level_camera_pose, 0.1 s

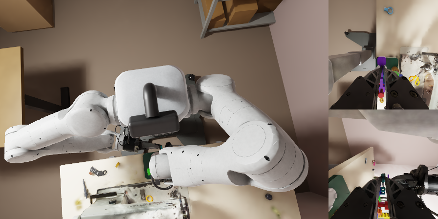R -23 898 -32, 99 0 -11, 0 -100 5, 10. L 37 869 -87, 9 100 -2, 16 -4 -99, 7. Camera 1047, 0 99 16, 100 0 0
R494725242599500489500400505010 L509717228509600498516496401007

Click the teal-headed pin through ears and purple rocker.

R494725242599500489500400505000 L510719229509600498515496401000
